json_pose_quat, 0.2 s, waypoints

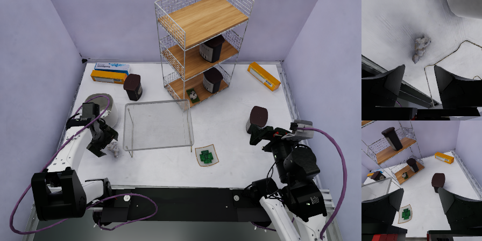R 182 -292 286, 100 2 -9, -1 -96 -27, 91. L 205 314 85, 23 13 -97, 81 -57 12, 69. Camera -156 -10 940, 49 2 -87, 0 -100 -2
{"right": {"position": [0.182, -0.292, 0.286], "rotation": [0.096, -0.734, 0.093, -0.666], "gripper": 0.091}, "left": {"position": [0.205, 0.314, 0.085], "rotation": [0.003, -0.876, -0.464, -0.132], "gripper": 0.069}}

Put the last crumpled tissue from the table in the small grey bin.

{"right": {"position": [0.182, -0.293, 0.287], "rotation": [0.096, -0.733, 0.093, -0.667]}, "left": {"position": [0.213, 0.315, 0.046], "rotation": [0.005, -0.877, -0.463, -0.132], "gripper": 0.070}}
